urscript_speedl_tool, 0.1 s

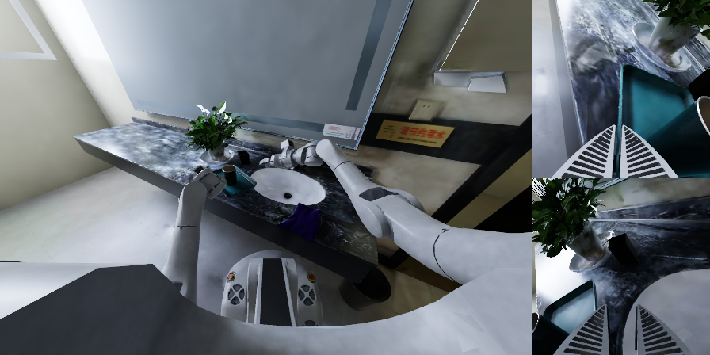R -13 440 744, -61 50 61, 78 51 36, 33. L -267 503 625, -25 63 74, 69 -42 59, 5. Base. Camera 569, 0 58 81, 100 0 0

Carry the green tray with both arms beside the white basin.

speedl(in_tool([0.064, 0.150, -0.090, -0.05, 0.77, 1.02]), a=5) # right
rq_move(184) # right
speedl(in_tool([0.121, -0.164, 0.079, 0.52, 0.34, -0.38]), a=5) # left
rq_move(255) # left
set_base([0.000, 0.000, 0.00])
